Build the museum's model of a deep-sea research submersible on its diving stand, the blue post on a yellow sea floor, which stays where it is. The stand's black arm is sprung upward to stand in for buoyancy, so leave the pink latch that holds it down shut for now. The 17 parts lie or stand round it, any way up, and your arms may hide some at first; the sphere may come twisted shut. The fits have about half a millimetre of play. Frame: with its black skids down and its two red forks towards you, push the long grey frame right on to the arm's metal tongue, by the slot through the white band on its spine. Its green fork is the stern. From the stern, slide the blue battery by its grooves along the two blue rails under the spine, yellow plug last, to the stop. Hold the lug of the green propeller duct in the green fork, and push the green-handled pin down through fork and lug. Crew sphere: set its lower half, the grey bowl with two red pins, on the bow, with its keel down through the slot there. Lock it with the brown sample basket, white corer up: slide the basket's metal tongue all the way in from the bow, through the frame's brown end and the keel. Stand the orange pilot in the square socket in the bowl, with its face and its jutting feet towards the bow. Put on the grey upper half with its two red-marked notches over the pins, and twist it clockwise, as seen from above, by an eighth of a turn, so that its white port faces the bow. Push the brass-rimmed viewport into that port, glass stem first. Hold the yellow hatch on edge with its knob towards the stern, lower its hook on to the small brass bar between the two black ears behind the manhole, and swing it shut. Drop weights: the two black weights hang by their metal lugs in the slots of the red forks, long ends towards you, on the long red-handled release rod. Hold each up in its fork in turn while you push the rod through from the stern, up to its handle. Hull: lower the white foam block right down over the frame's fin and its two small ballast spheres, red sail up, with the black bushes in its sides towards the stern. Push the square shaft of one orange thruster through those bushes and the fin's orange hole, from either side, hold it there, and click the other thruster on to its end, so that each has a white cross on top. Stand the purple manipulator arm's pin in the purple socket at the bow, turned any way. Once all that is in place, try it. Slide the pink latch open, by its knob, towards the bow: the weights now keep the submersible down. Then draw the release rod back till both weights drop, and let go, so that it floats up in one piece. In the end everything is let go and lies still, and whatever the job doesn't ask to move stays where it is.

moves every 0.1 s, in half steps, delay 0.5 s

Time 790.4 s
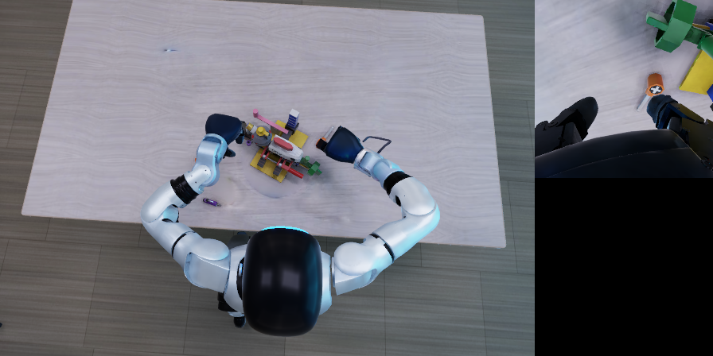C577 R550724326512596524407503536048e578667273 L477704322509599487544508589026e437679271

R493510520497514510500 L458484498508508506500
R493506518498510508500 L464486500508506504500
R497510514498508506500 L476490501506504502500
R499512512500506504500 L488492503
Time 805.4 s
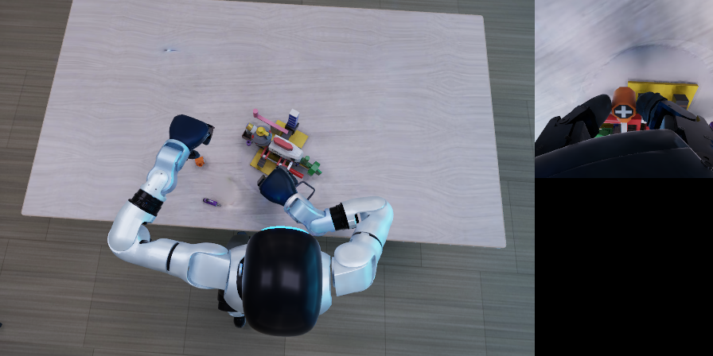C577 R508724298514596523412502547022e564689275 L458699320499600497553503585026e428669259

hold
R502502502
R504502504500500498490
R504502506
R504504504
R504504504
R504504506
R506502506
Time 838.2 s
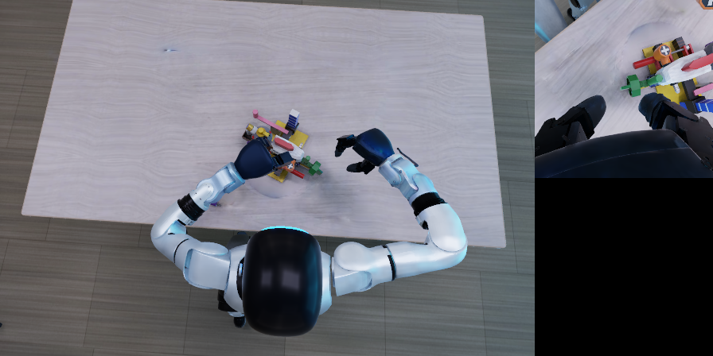C577 R549700310450585482438480576032e587658256 L510695306559577524575437519025e441693264

R468500496474514536500
R468500496474514536500
R466500496474514536500
R466498498474514536500
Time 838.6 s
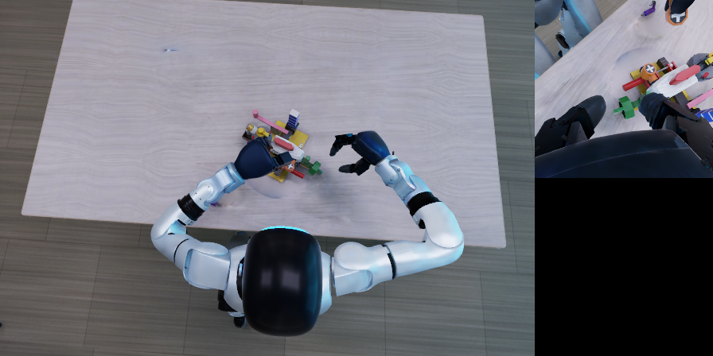C577 R545700310432570477451480585032e586660258 L510695306559577524575437519025e441693264

R466498496474514536500
R468500496474514536500
R468500496474512536500
R466498496474512536500
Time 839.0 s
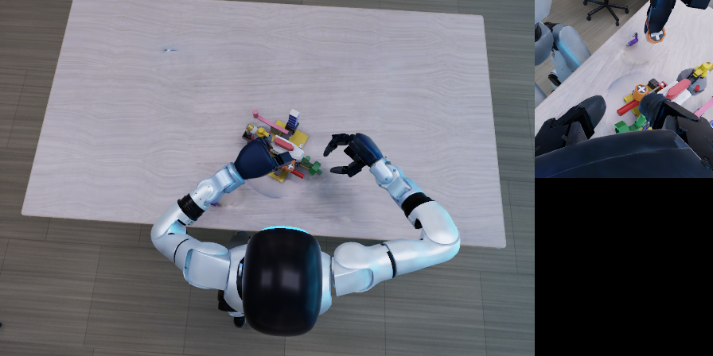C577 R540701310417550474462484591032e586663259 L510695306559577524575437519025e441693264

R466498496474512534500
R466500494474512534500
R466500494474512536500
R466500494474512536500
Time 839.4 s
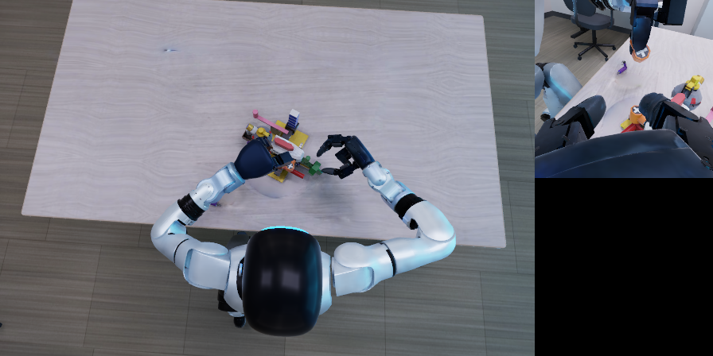C577 R535701310407528477473492596032e586666260 L510695306559577524575437519025e441693264

R468498494476512535500
R468494494478512535500
R468494494478512535500
R470492496485508525500
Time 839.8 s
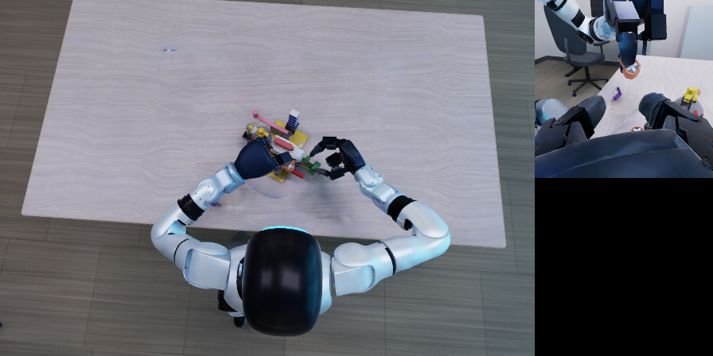C577 R530701309402506483483503598032e585670261 L510695306559577524575437519025e441693264

R472490496493504516500
R476488495498500508500
R476490493498498506500
R476492493498498506500
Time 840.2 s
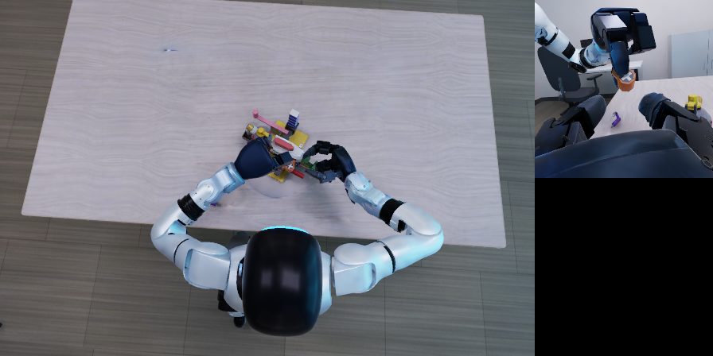C577 R525702309402484493490515598032e584674262 L510695306559577524575437519025e441693264

R474492494498496506500
R478490493
R486492495
R488492495
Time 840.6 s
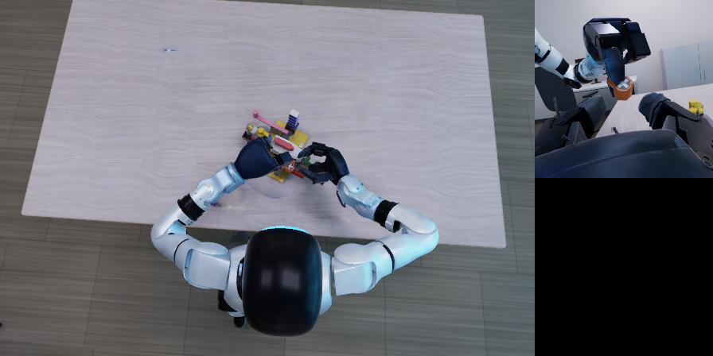C577 R522701309402478497493518598032e583676262 L510695306559577524575437519025e441693264

R490492495
R490492497
R490492495
R490492495e500508496
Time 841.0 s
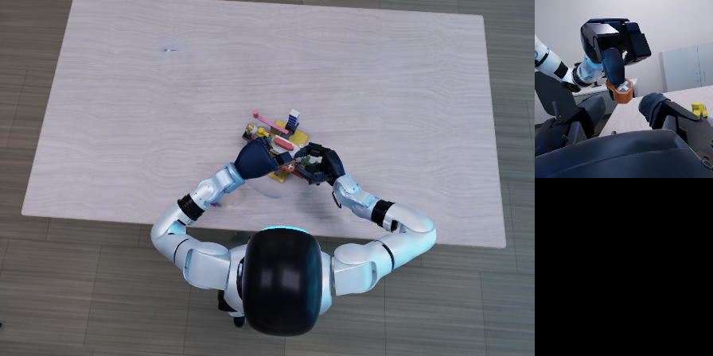C577 R520701309403477498493519598032e582677263 L510695306559577524575437519025e441693264

R490492495
R490492495
R490492493504494502500
R490494493
R490494493
R490496493
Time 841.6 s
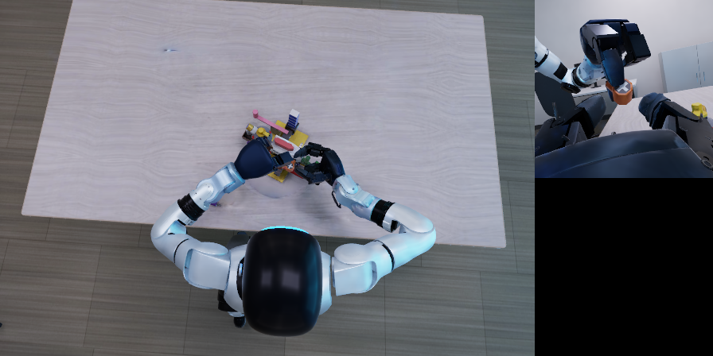C577 R520701309403476499494520598032e582677263 L510695306559577524575437519025e441693264

R492496492
R492496492
R492496492
R492496492
R492496492
R492496492
R492496492
R492496492
R494496494
R494496496
R496498498
R498498498
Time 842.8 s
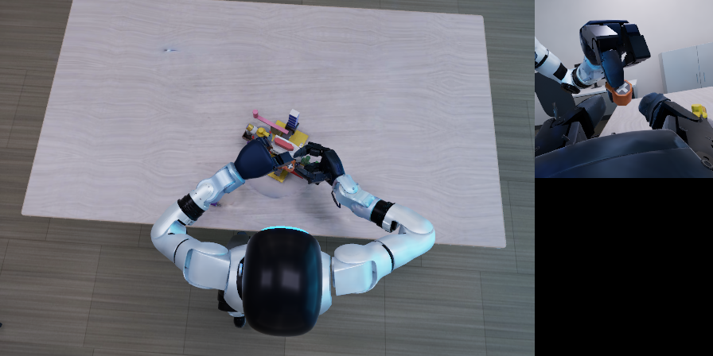C577 R519701309403476497493519598033e582678262 L510695306559577524575437519025e441693264

R498498498
hold
R488494497
R480492497500500500500
